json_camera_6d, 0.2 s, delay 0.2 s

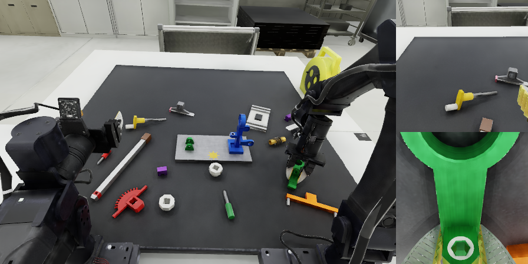R 289 136 630, -16 89 42, 88 32 -35, 22. L -237 -38 502, 3 -62 78, 100 4 0, 88. Camera 522, 4 -76 -65
{"right": {"position": [0.289, 0.136, 0.630], "rotation": [0.446, -0.317, 0.837, 0.881, 0.324, -0.346], "gripper": 0.022}, "left": {"position": [-0.237, -0.038, 0.502], "rotation": [0.031, -0.784, -0.621, 0.999, 0.042, -0.002], "gripper": 0.088}}

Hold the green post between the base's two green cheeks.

{"right": {"position": [0.291, 0.107, 0.613], "rotation": [0.446, -0.340, 0.828, 0.880, 0.335, -0.337], "gripper": 0.000}, "left": {"position": [-0.237, -0.039, 0.502], "rotation": [0.031, -0.783, -0.621, 0.999, 0.042, -0.002], "gripper": 0.088}}
